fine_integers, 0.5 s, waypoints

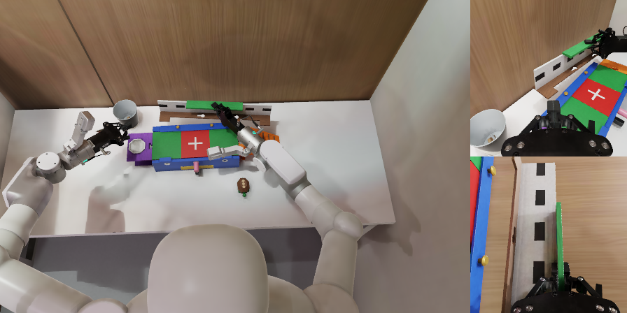R 687 7 179, 75 66 0, 1 -1 100, 7. L 599 281 219, 66 -73 -21, -74 -67 0, 0. Camera 1 -25 1228, 43 -2 -90, -3 -100 1
68651,719,17941,7892,17150,17192,693,59908,28117,21873,19308,-8551,15577,0

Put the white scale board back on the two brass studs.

65858,9620,17249,7006,17907,17849,0,59907,28127,21877,19306,-8551,15581,0
